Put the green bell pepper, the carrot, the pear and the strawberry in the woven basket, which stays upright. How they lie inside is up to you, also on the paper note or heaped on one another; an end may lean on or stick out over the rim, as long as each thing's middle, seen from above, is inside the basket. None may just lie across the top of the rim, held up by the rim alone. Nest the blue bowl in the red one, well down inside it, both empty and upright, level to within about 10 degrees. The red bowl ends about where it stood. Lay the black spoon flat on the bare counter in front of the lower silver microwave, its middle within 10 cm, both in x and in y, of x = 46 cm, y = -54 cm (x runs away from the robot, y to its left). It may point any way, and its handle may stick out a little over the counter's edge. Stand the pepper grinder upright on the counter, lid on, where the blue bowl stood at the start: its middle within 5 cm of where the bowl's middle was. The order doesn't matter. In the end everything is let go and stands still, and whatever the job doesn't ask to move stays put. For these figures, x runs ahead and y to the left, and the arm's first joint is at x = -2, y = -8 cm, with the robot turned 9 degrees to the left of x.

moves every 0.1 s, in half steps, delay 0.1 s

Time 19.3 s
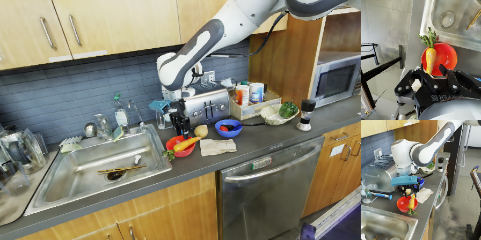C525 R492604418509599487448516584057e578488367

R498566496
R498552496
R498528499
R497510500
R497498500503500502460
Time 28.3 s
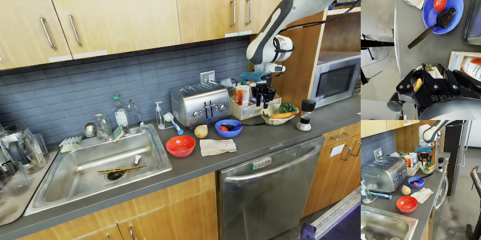C525 R593597463498600493459506591050e616467370

R337526455527426500513
R337524462527428500525
R335522468527432497516
R331522473524442498520
R328524478520452497514
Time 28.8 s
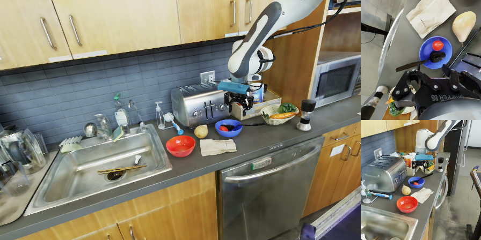C525 R559600454496600506424493565078e607467366

R325522485515468496505
R322520493510482497500
R341520500510494497500
R363520501505498496500
R401520507504502495500
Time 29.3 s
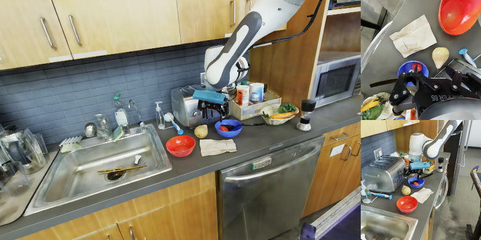C525 R526602448494599511413489549087e596473366

R430516511504502495500
R462512514504504495500
R484508515504504495500
R495506514504502495500
R500504510504502495500
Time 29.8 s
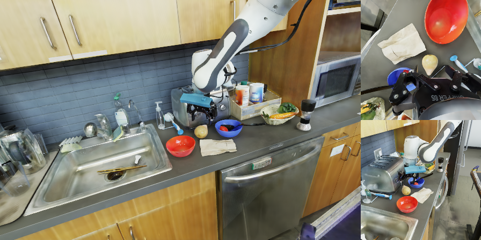C525 R515604447494599511413489549087e590478368

R501504508504502495500
R501506508504502495500
R501506506
R499504504
hold
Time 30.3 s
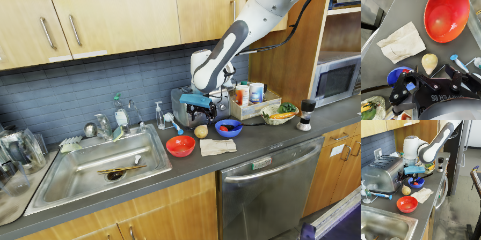C525 R515604448496599512414490549087e589478368

hold
hold
hold
hold
hold
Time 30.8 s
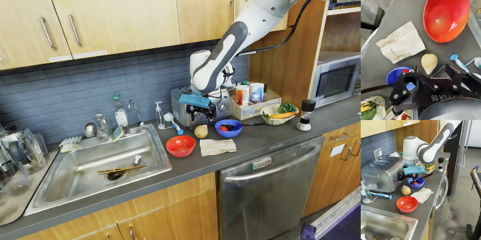C525 R515604449496599512414490549087e589479369

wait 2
R502512501
R499524504
R497552508502498501500
R495574514
R490582517
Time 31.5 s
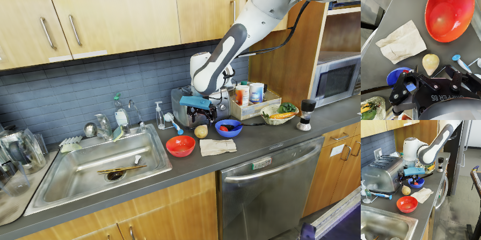C525 R516608449497599512414492550087e588480369

R487584521
R486570519
R486554519
R487530518
R488510513
